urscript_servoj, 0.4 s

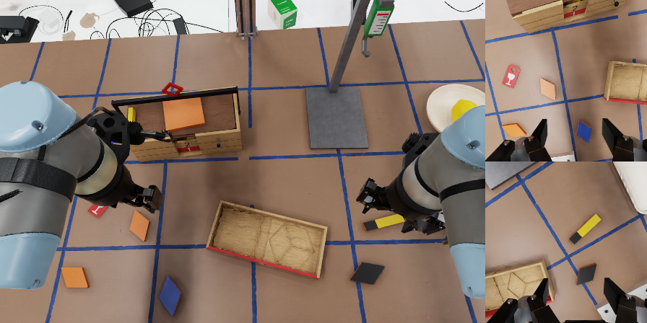R joints 86 -110 131 -110 -91 26, 326 -264 185, -2 0 -100, -51 -86 1, 73. L joints -94 -73 -121 -74 90 5, 352 216 234, 0 0 -100, -16 -99 0, 71. Camera 177 -12 798, 42 4 -91, -2 -100 -5
servoj([1.4989, -1.9219, 2.2777, -1.9152, -1.5835, 0.4591]) # right
rq_move(46) # right
servoj([-1.6399, -1.2822, -2.1198, -1.2920, 1.5733, 0.0924]) # left
rq_move(51) # left

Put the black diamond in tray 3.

servoj([1.4829, -1.9602, 2.3656, -1.9674, -1.5822, 0.4904]) # right
rq_move(47) # right
servoj([-1.6539, -1.2485, -2.1923, -1.2546, 1.5733, 0.1010]) # left
rq_move(49) # left
